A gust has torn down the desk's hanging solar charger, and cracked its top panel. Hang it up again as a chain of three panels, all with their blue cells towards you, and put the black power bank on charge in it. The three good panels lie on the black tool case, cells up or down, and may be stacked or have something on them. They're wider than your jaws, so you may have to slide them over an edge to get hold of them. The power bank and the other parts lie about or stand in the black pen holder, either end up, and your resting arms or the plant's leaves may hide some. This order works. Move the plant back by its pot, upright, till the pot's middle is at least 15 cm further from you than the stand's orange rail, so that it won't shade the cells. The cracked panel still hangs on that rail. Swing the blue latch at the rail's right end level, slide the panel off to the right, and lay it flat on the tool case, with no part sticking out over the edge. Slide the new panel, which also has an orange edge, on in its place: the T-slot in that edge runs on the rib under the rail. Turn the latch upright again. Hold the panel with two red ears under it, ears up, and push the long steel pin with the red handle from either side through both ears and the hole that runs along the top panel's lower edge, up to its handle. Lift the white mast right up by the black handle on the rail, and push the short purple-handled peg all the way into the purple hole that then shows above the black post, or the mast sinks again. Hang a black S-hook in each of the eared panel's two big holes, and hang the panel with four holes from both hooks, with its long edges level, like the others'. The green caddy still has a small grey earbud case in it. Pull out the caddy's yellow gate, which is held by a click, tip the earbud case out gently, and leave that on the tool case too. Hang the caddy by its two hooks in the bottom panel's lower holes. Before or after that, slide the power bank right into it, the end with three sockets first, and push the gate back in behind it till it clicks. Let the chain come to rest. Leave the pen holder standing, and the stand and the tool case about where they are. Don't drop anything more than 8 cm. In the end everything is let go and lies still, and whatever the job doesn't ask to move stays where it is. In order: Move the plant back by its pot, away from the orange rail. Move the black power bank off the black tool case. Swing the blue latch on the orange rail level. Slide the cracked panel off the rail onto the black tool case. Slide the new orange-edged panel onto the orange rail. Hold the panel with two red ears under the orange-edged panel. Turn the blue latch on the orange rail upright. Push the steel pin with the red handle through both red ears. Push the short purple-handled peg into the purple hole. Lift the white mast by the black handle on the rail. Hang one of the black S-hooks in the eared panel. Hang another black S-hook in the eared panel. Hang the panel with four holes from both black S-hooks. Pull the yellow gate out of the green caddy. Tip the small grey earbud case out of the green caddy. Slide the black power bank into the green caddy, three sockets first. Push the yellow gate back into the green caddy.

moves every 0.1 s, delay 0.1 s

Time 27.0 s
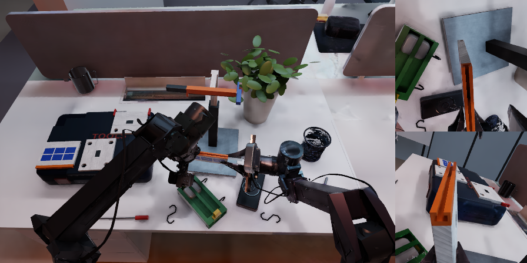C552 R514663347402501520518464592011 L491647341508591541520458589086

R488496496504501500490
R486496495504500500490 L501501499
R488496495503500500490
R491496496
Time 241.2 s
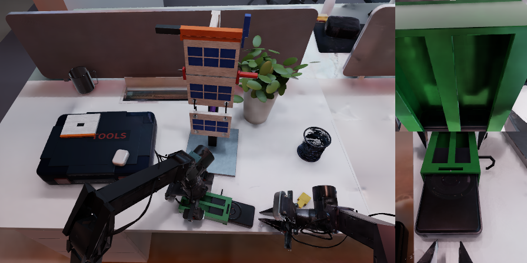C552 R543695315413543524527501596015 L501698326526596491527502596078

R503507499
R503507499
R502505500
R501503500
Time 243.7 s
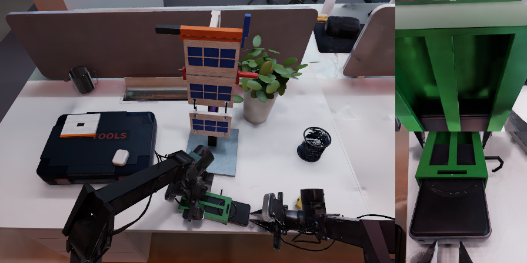C552 R536699316413543525528501596015 L501698326525596492526502596078

R495499504
R494500504
R493499503
R494500504
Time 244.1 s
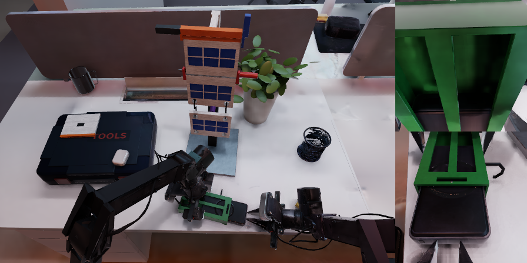C552 R534699317412542525527500596015 L501698326525596491526502596078

R493501504501501500500
R494501504
R494501504
R493501504500502500500
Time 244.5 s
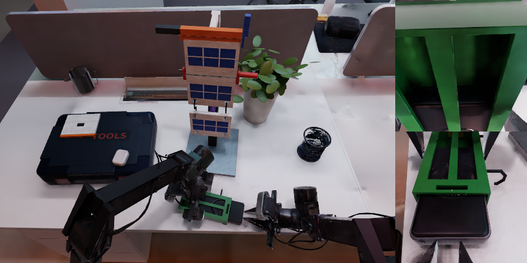C552 R532698317412541524527500596015 L501698326525596491526502596078

R494501504
R494501505
R494501505
R494501504501501499500
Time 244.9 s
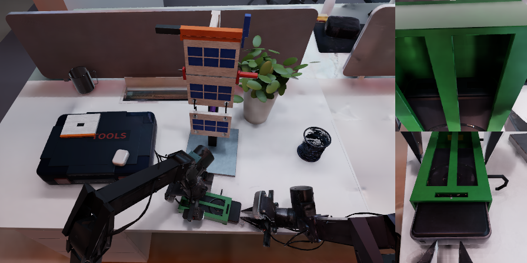C552 R529698318412540525527501596015 L501698326525596491526502596078

R494500505
R493500505
R494500505501501500500
R494501506
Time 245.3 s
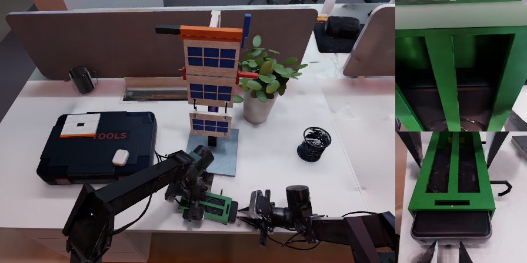C552 R527699318411539524527501596015 L501698326525596491526502596078

R493500506
R493500506
R493500506
R493500506502502500500
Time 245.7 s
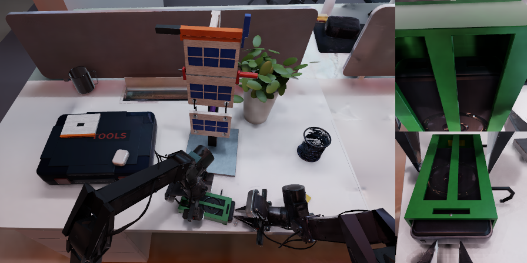C552 R525699319411539524526502596015 L501698326525596491526502596078

R494500506
R494500506
R493500505
R494500505
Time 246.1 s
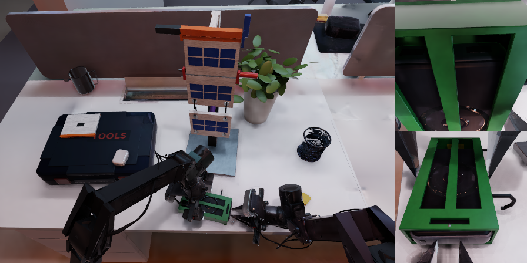C552 R522699320411538524527501596015 L501698326525596491526502596078

R494500506
R493500507
R493499506
R493499506
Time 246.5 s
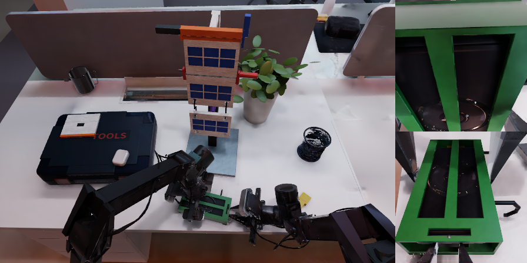C552 R520699320411538524527501596015 L501698326525596491526502596078

R493499506
R493499506
R496499506
R497499506
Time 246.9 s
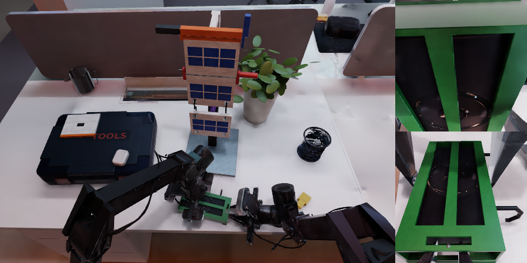C552 R518699321411538524527502596015 L500698326525596491527502596078

R497499505
R497498505
R498498505
R498498505
R498498505
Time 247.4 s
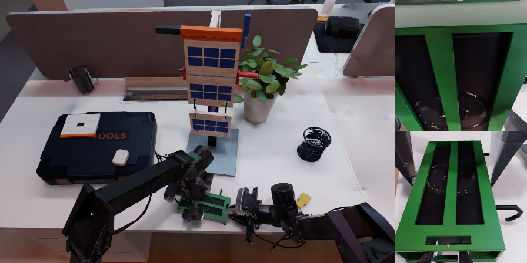C552 R518699321411538524527502596015 L500698326525597491526502596078

R498498505 L502500500
R498498504 L502500500
R498498504 L503500500
R513497500502501500522 L503500500
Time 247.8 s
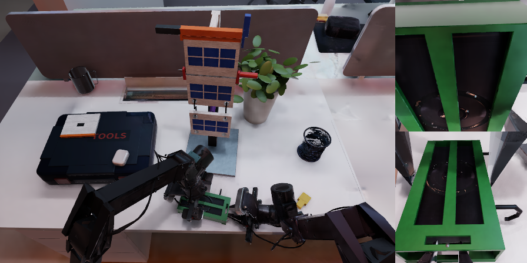C552 R518699321411539525528502596015 L500698326524597492526502596078

R527496497502501500522 L503500500
R528496495496505498512 L501500501
R521497494491508496500 L497500504
R516497497487512494500 L496500504
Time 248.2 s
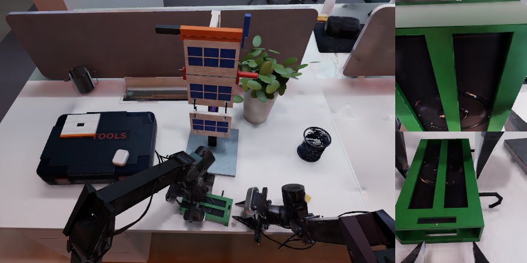C552 R525698321413540528532502595036 L501698325526596490527503596078

R516499499485516492500 L497500503
R516500500484517492500 L498500503
R516500500484518492500 L498500503
R515500499485518493500 L498500502
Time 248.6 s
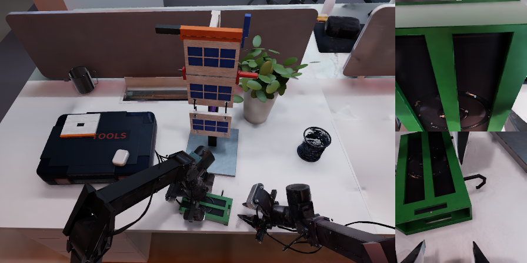C552 R530696320423552536549513586036 L501698325526596490526502596078

R515498500486518493500
R516498500487519493500
R517498501488520493500
R518499500489521493500
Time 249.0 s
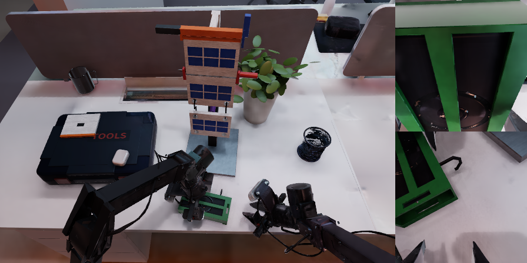C552 R535694321436564543568521571036 L500698326525596491526502597078

R519498501490521493500
R518498501491521493500
R519498501492522493500
R519499500493522493500
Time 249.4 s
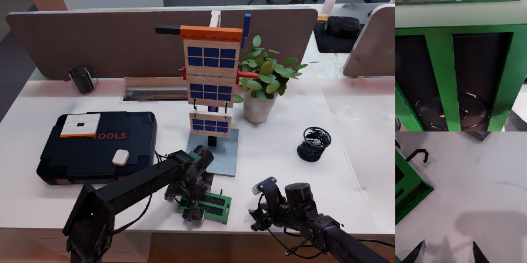C552 R540693321453574549584521549036 L500698326525596491526502597078

R520499501494522493500
R520499501495522494500
R520499501496522494500
R520499501497522493500
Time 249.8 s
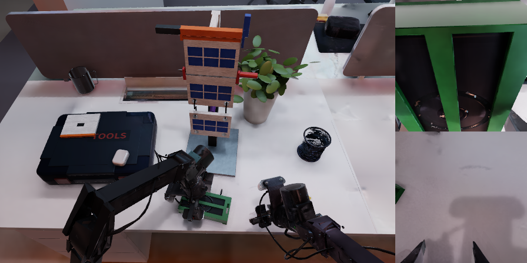C552 R546692321472580553595517525036 L500698326525596491526502597078

R521499501497523493500
R522499501498523493500
R522500501498523493500
R522501500498523492500
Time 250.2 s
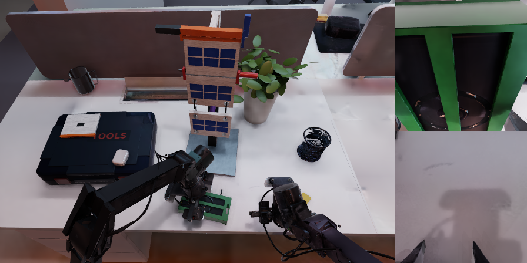C552 R551692321492583555600510499036 L500698326525596491526502597078

R522501500499523492500
R522501500501523492500
R523501500502523491500
R523501500505523491500
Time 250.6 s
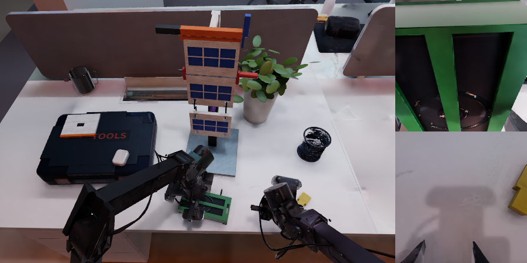C552 R557692321514583553596501473036 L500698326525596491526502597078

R524500500507522491500
R524500500510521491500
R524500500511521491500
R517499500508514494500
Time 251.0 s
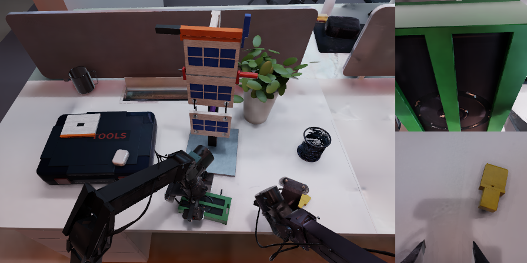C552 R563693322535577554586496450036 L500698326525596491526502597078

R516498501508512494500
R516499500509512494500
R517499499509512493500
R513497500506509495500
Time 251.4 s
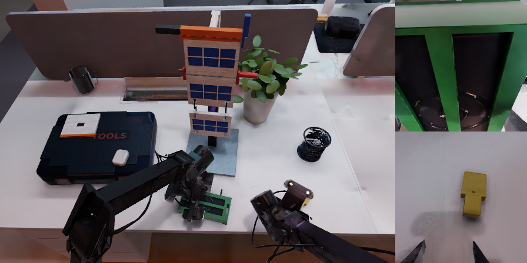C552 R567694322546569555578497438036 L500698326525596491526502597078

R512497500506508495500
R513497500508509494500
R515497500509510493500
R515497499508509494500
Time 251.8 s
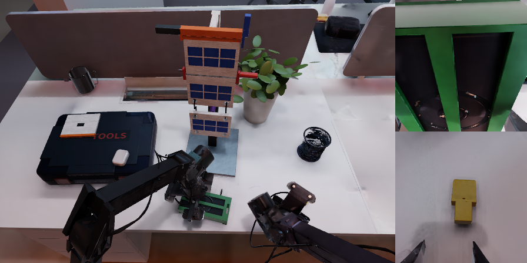C552 R569694322554563556572499431036 L500698326525596491526502597078

R511497499506506496500
R508497499503504496500
R506497499501502496500
R507497498501502496500
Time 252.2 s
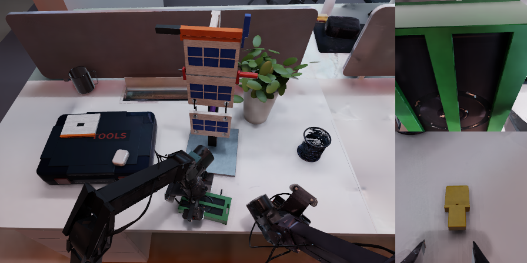C552 R571694322558559556569502427036 L500698326525596491526502597078

R507496498501502497500
R507496498501502497500
R505497499
R504499499
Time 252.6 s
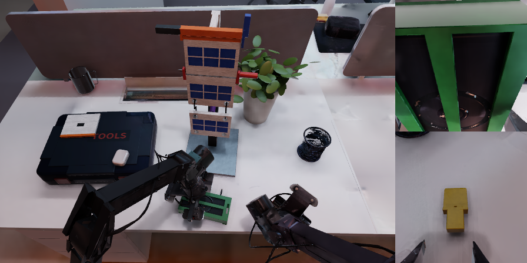C552 R571693322559558556568501427036 L500698326525596491526502597078

R502500499
hold
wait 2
R505507504498499501500
R509512508497499502500
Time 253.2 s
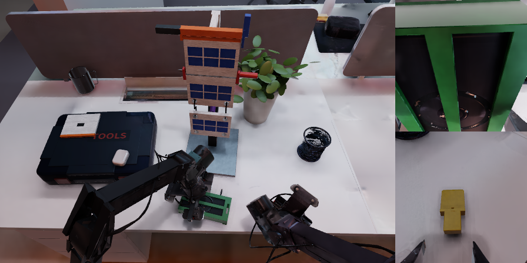C552 R573693322560557556568500426036 L500698326525596491526502597078

R507515511497498504500
R503514510497497504500
R501511508498497504500
R500510507498497503500
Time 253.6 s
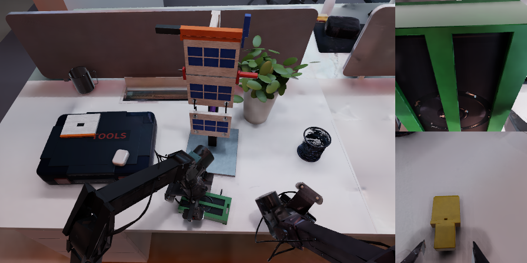C552 R577697324559560554567500426036 L500698326525596491526502597078

R500509506498497503500
R500509505498497503500
R500508505498498503500
R500508506498498503500
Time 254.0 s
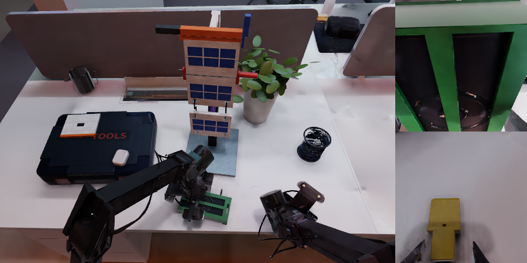C552 R579700326558562554568500427036 L500698326525596491526502597078

R498506505499498503500
R496504504500498503500
R496503503500498502500
R496503502
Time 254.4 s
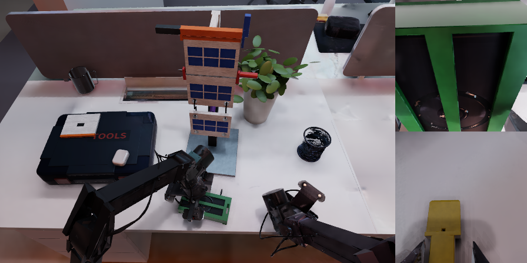C552 R579701326557563553568500427036 L500698326525596491526502597078

R496503501
R496503501
R497502501
hold
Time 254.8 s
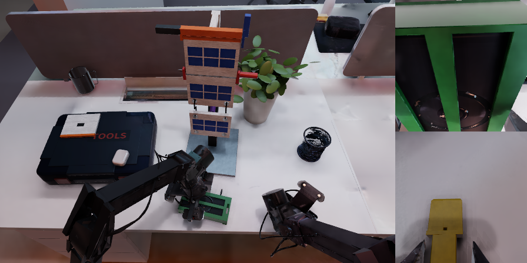C552 R579702327556563554569501427036 L500698326525596491526502597078

hold
R500500500500500500464
R500500500500500500464
R500500500500500500479
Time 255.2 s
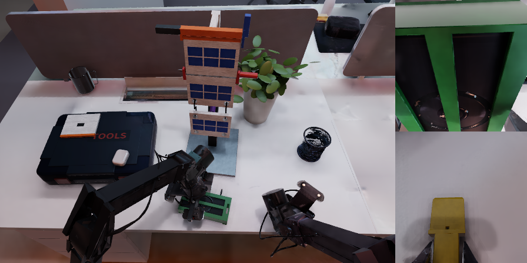C552 R579702327555564554569501428021 L500698326525596491526502597078

R500500500500500500482
R500500500499500500482
R500500500500500500482
hold
hold
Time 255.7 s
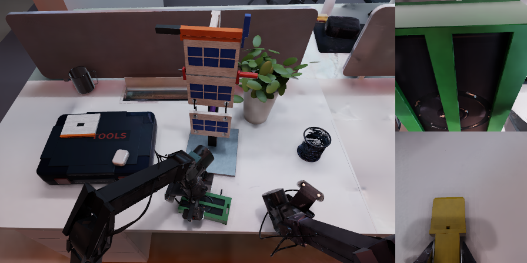C552 R579702327555564554569501428019 L500698326525596491526502597078

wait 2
R497484499500500503490
R493468499501500506490
R485471499502502513490
R479486496501502518490
R476495494499503521490
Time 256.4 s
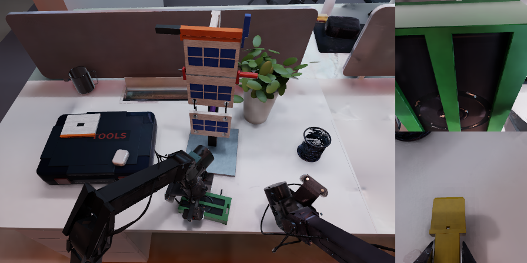C552 R575693327548568555568510428019 L500698326525596491526502597078

R475494496500504522490
R475492497500506522490
R475492496499506522490
R475492496499507522490
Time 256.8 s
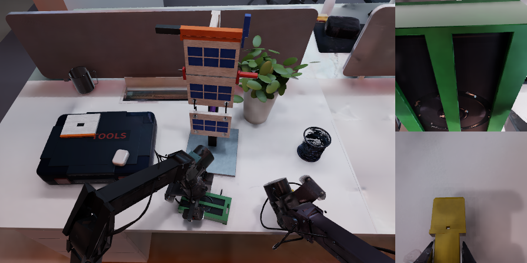C552 R566691326531579553560528425019 L500698326525596491526502597078

R475492496498507521490
R475492496497507521490
R475491497496508521490
R475491497495508521490
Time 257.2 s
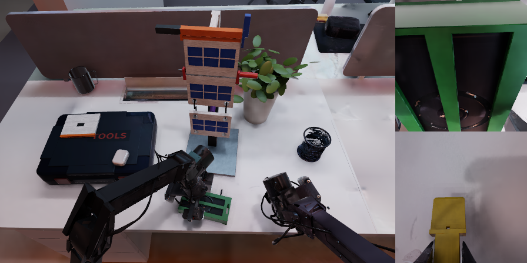C552 R557689325513586550544540419019 L500698326525596491526502597078

R474492496495508521490
R475493495493508520490
R475493496492509520490
R475492496492509520490
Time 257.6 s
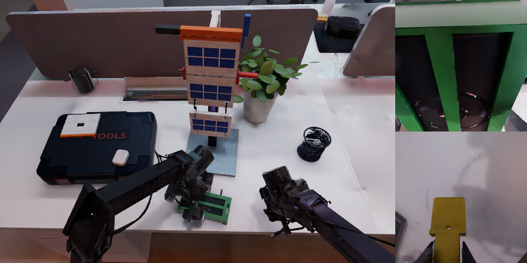C552 R548686325495590544524544413019 L500698326525596491526502597078

R475492495491509519490
R475492496490509519490
R474492496490509519490
R474491495489509518490
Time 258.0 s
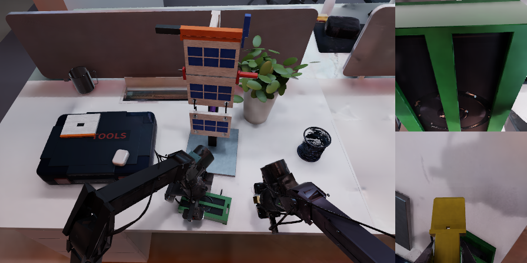C552 R539683324478590536504538408019 L500698326525596491526502597078

R474491495488509518490
R474491495487508518490
R475491495487508517490
R484493497491505511490
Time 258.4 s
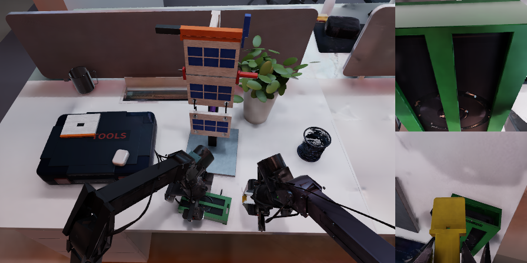C552 R530681323461588528487525404019 L500698326525596491526502597078

R486493497492504509490
R485494497491504509490
R484493496491504510490
R488495496493503508490
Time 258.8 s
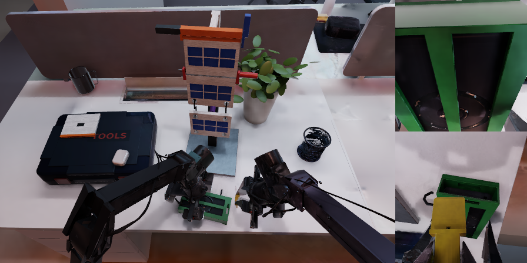C552 R525679323453585522479513403019 L500698326525596491526502597078

R491498497495503506490
R491501498495502505490
R491502499495502505490
R491503498495501505490
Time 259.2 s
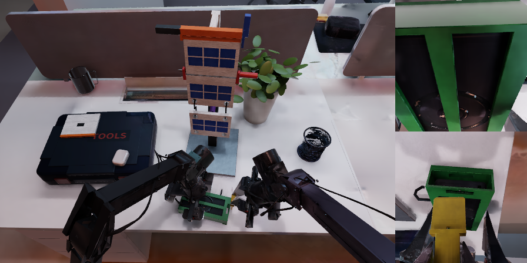C552 R522680322448583518475506403019 L500698326525596491526502597078

R491502498496501506490
R492501498497501505490
R495499498498501503490
R497498499
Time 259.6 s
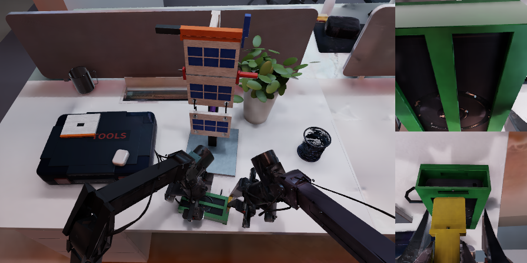C552 R520681322445582516473501404019 L500698326525596491526502597078

R497498499
R497498499
R497498499
R498498499
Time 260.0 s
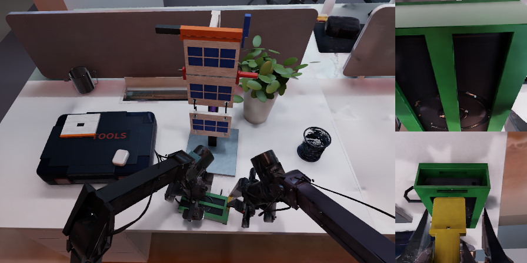C552 R520681322444581516473500404019 L500698326525596491526502597078

hold
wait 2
R500500500
R500501500499500499490
R500502500
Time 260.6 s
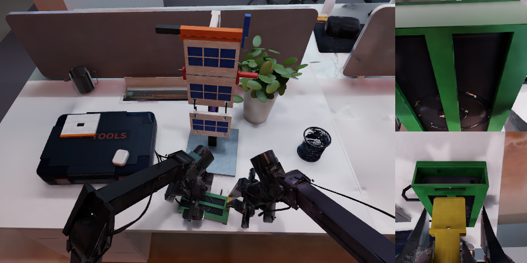C552 R519681322444581515473500404019 L500698326525596491526502597078

R500503499498500497490
R501505499498501498490
R502507499
R503508500
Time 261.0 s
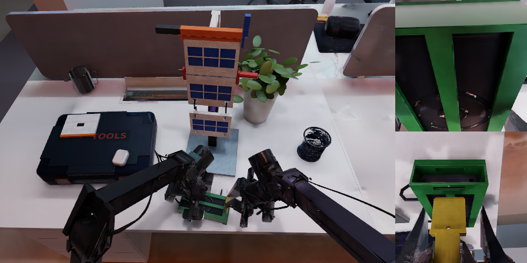C552 R518681322444582514473498404019 L500698326525596491526502597078

R502509500
R502508501
R502508501
R502509500
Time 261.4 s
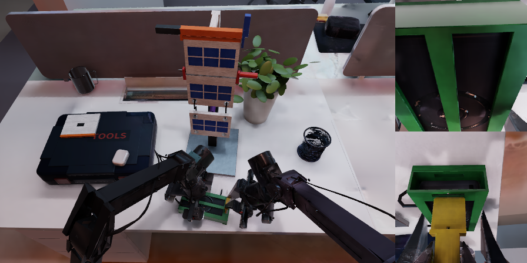C552 R518683322444582514473498404019 L500698326525596491526502597078

R503512500
R504512499
R505515498499501496490
R506518498498501495490
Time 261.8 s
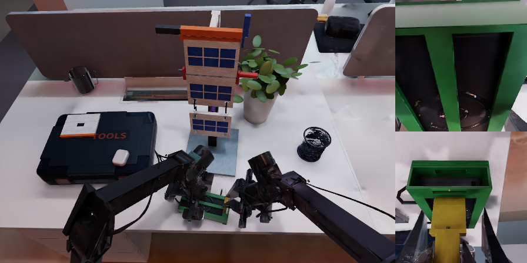C552 R517683323441580515473499404019 L500698326525596491527502596078

R507518498498501495490
R500500500500500500490
R500500500
R501502500
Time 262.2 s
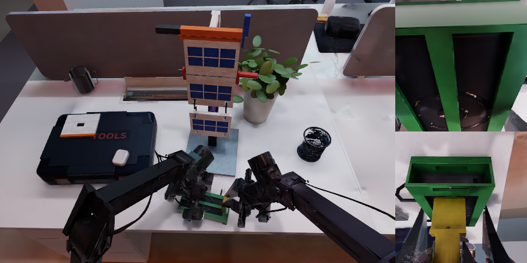C552 R516683323440578515474499404019 L500698326525596491527502596078

R501502500
R502503499
R502503500
R503499500
R504495499
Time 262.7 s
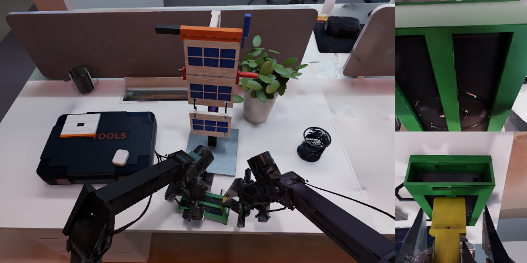C552 R516683323440579515474499403019 L501698326525596491526502596078

R507494498499501497490
R509494498499501495490
R508497498500501496490
R508499498500501496490
